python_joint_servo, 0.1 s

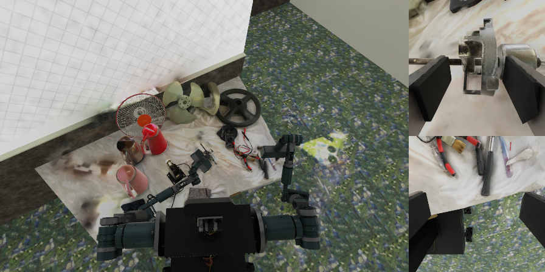R joints -69 74 101 -112 16 133 -3, 435 -415 244, 3 1 -100, -2 -100 -1, 80. L joints -101 -101 148 -69 30 44 -14, 560 -22 74, 67 -36 -65, -70 -59 -40, 46. Camera -84 17 1506, 49 -2 -87, -5 -100 -1
right.servo_j([-1.212, 1.296, 1.764, -1.960, 0.283, 2.322, -0.058])
right.gripper.move(0.080)
left.servo_j([-1.762, -1.765, 2.585, -1.207, 0.521, 0.773, -0.250])
left.gripper.move(0.046)

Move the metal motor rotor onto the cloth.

left.servo_j([-1.751, -1.759, 2.590, -1.239, 0.520, 0.794, -0.244])
left.gripper.move(0.080)
